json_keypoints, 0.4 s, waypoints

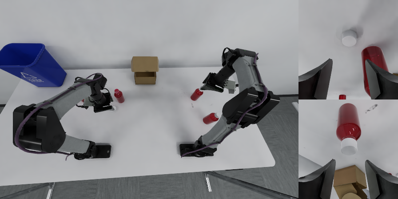R 373 -377 172, -2 4 -100, -87 49 3, 55. L 278 229 73, -1 1 -100, 97 24 -1, 61. Camera -1 1 728, 44 -3 -90, -1 -100 3
{"right": {"points": [374.5, -382.4, 291.4, 405.1, -395.9, 170.3, 340.0, -359.0, 172.8]}, "left": {"points": [279.6, 228.3, 193.3, 317.3, 238.6, 72.8, 238.9, 219.6, 73.7]}}

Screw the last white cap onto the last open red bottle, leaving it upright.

{"right": {"points": [372.3, -352.2, 298.8, 412.9, -370.4, 181.1, 342.6, -342.6, 176.9]}, "left": {"points": [279.7, 227.6, 167.1, 315.7, 237.3, 46.9, 242.0, 219.5, 47.3]}}
